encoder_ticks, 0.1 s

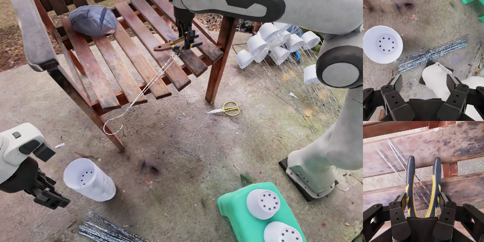R joints 23 24 9 -67 -4 91 82, 589 -148 431, 0 0 -100, -100 10 0, 53. L joints -7 -47 -3 -138 -11 79 10, 231 395 442, -24 -10 -97, -88 -41 26, 73. Camera 18 156 969, 42 -22 -88, -45 -89 0
2315,2324,2153,1283,2002,3087,2985,53,1972,1514,2009,476,1927,2944,2167,73

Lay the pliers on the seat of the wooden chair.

2314,2322,2154,1283,2005,3084,2987,35,1972,1514,2009,476,1927,2944,2167,73
